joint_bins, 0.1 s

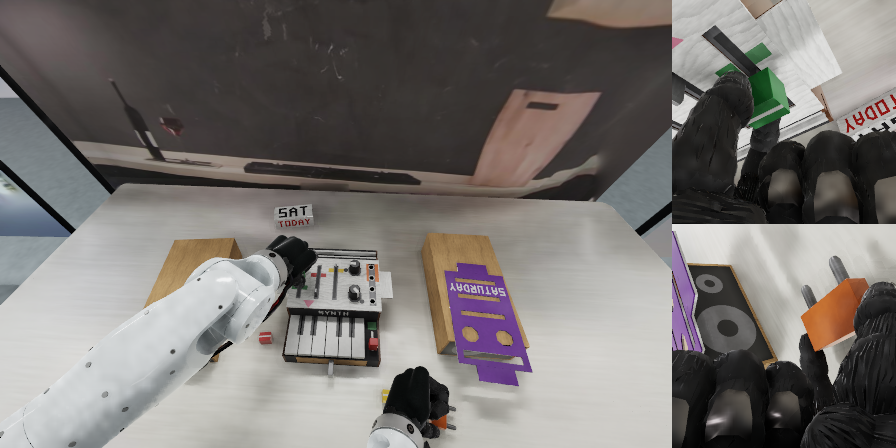R joints -102 -69 38 -109 -142 14 79, 248 -188 30, -15 -51 -85, -96 26 1, 38, tips -10 -116 186, -13 -171 185, -4 -125 121, 9 -128 111, 20 -126 100. L joints 68 -61 -44 -100 69 13 -38, 476 62 100, -2 -37 -93, 100 -1 -2, 15, tips 7 127 183, 0 161 181, 1 124 124, 13 124 111, 23 124 101. Camera 162 -14 613, 67 1 -74, 1 -100 -1

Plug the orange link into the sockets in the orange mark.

127 128 129 128 127 128 127 0 128 128 128 128 128 128 128 128 128 128 128 128 128 128 128 128 128 128 128 128 128 128 0 128 128 128 128 128 128 128 128 128 128 128 128 128 128 128
